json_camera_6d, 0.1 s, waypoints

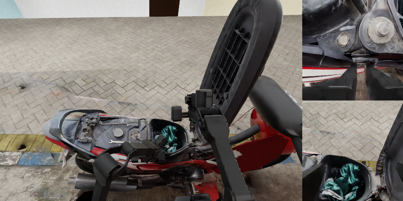R 172 44 696, -7 -13 99, 100 -4 7, 86. L -24 338 885, -12 45 89, 99 3 12, 7. Camera 1041, 1 -69 -73
{"right": {"position": [0.172, 0.044, 0.696], "rotation": [-0.031, -0.991, -0.129, 0.997, -0.040, 0.067], "gripper": 0.086}, "left": {"position": [-0.024, 0.338, 0.885], "rotation": [-0.028, -0.894, 0.447, 0.992, 0.029, 0.121], "gripper": 0.007}}

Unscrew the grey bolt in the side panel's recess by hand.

{"right": {"position": [0.171, 0.044, 0.696], "rotation": [-0.032, -0.991, -0.130, 0.997, -0.041, 0.068], "gripper": 0.086}, "left": {"position": [-0.025, 0.338, 0.885], "rotation": [-0.098, -0.890, 0.446, 0.990, -0.134, -0.048], "gripper": 0.000}}
